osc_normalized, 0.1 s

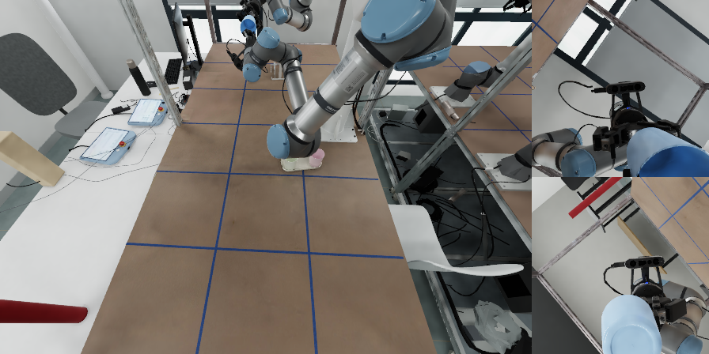R 499 -185 521, 1 100 -1, -64 0 -77, 87. L 483 -91 488, 5 -99 9, 57 10 81, 3. Camera 377 1054 914, 3 -58 -82, -100 -4 -1

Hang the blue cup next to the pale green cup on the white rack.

[-0.001, 0.008, -0.001, 0.000, 0.000, 0.000, -1.00, 0.001, 0.002, 0.001, 0.000, 0.000, 0.000, 1.00]
